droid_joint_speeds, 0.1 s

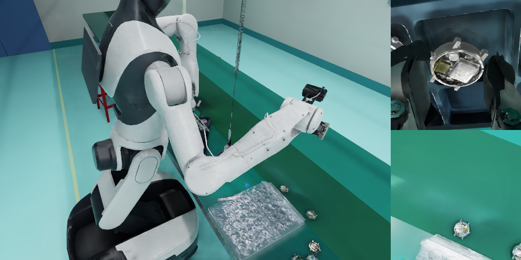R joints -84 -38 121 -106 -20 -25 73, 453 -440 361, 73 32 -60, 40 -92 0, 120. L joints -13 -91 62 -107 131 -26 7, 233 96 36, 0 -2 -100, 69 72 -2, 34. Camera -228 -853 886, 36 69 -62, 88 -47 0

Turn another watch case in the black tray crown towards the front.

[0.00, 0.00, 0.00, 0.00, 0.00, 0.00, 0.00, 0.00, -0.09, -0.18, 0.11, 0.02, 0.14, 0.17, 0.07, 0.75]
